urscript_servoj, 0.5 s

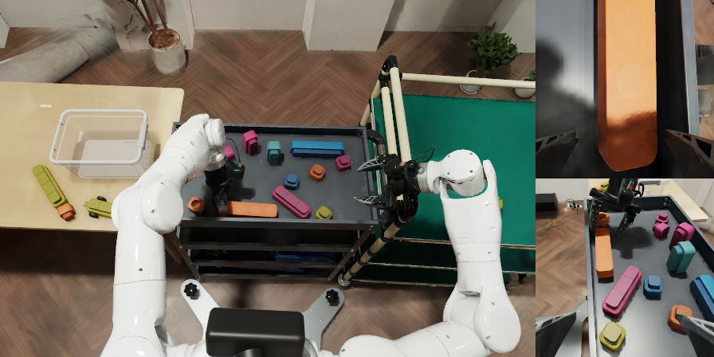R joints -37 -26 52 -77 32 16 86, 461 -253 300, 14 78 -61, 99 -15 4, 75. L joints -8 -82 62 -43 -76 11 -81, 467 116 124, -38 -20 -90, -92 1 39, 66. Camera 8 -3 1199, 45 0 -89, 4 -100 3
servoj([-0.6489, -0.4538, 0.9071, -1.3458, 0.5552, 0.2825, 1.5095]) # right
rq_move(0) # right
servoj([-0.1419, -1.4333, 1.0841, -0.7448, -1.3180, 0.1858, -1.4072]) # left
rq_move(29) # left

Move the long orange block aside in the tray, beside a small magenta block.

servoj([-0.1270, -1.4206, 1.0825, -0.7793, -1.3157, 0.1873, -1.3646]) # left
rq_move(42) # left
